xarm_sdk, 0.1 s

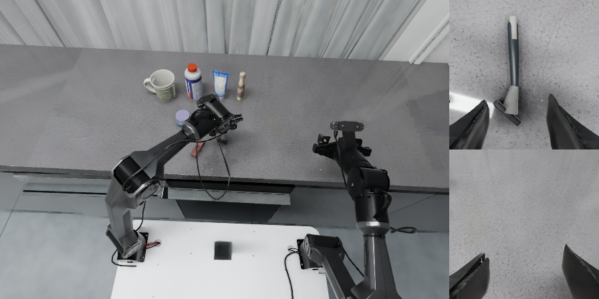R 272 -306 195, 82 -4 -56, -4 -100 2, 59. L 370 19 85, 41 -5 -91, 30 -94 18, 45. Camera -109 8 795, 48 0 -88, 3 -100 2
right.set_servo_cartesian([271.9, -306.1, 195.1, 177.8, -55.6, -0.3])
right.set_gripper_position(506)
left.set_servo_cartesian([370.3, 18.8, 85.0, 168.6, -21.9, 22.1])
left.set_gripper_position(383)

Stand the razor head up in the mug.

right.set_servo_cartesian([283.3, -303.4, 177.7, 180.2, -52.1, -1.7])
right.set_gripper_position(513)
left.set_servo_cartesian([388.0, 19.5, 64.9, 169.4, -22.4, 23.6])
left.set_gripper_position(391)
